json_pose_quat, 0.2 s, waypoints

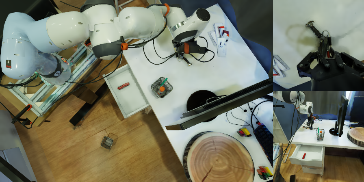R 441 601 27, -3 -1 -100, -79 -61 3, 46. Camera 526 42 1038, -13 16 -98, 78 63 0
{"arm": {"position": [0.441, 0.601, 0.027], "rotation": [0.012, 0.896, -0.443, -0.010], "gripper": 0.046}}

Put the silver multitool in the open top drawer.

{"arm": {"position": [0.444, 0.605, 0.020], "rotation": [0.002, 0.898, -0.440, -0.001]}}
